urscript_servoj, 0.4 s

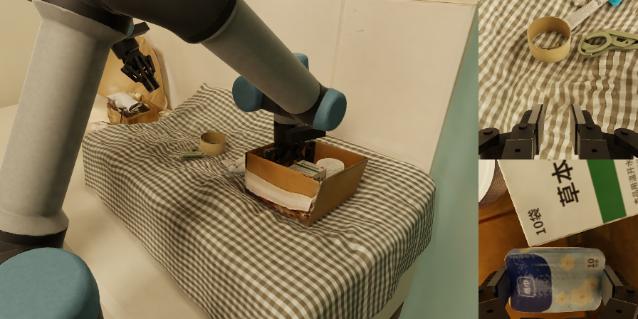R joints -178 -61 99 -126 -95 110, 600 -86 196, -3 -8 -100, -95 31 1, 65. L joints -161 -77 106 -124 -125 81, 527 401 341, 26 -51 -82, -89 -46 0, 22. Camera -44 -591 699, 60 64 -48, 73 -69 0
servoj([-3.1149, -1.0716, 1.7307, -2.1940, -1.6509, 1.9129]) # right
rq_move(60) # right
servoj([-2.8033, -1.3361, 1.8479, -2.1721, -2.1755, 1.4102]) # left
rq_move(190) # left

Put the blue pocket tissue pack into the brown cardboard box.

rq_move(27) # right
rq_move(189) # left
